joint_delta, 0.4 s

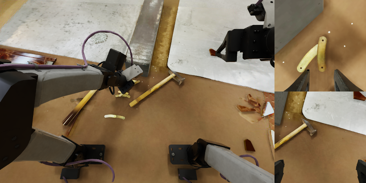R joints -13 73 90 -78 -6 -12, 273 -274 312, 47 1 -88, 2 -100 0, 90. L joints -26 99 47 -10 13 27, 318 35 39, 31 -40 -86, -82 -57 -4, 30. Camera 50 -2 562, 39 0 -92, 0 -100 0

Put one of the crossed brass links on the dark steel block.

L499506501503509504499
